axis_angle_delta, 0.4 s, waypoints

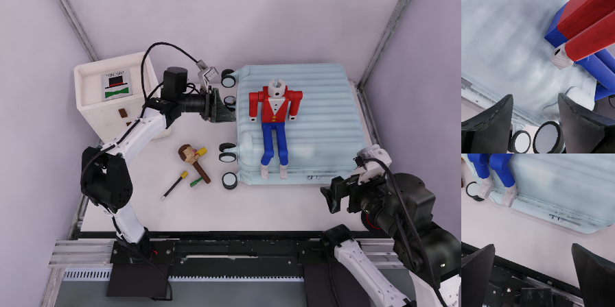R 101 -268 331, 85 33 -42, 36 -93 0, 84. L 374 14 269, 23 -92 -31, -73 -38 57, 47. Camera -198 -24 971, 52 4 -85, 1 -100 -4

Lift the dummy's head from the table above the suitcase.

right position: -0.1 0.0 -0.1; rotation: -0.30 0.19 0.94 0.3; gripper: 8.5
left position: -0.6 3.2 -5.2; rotation: 0.33 0.80 0.50 31.3; gripper: 4.6
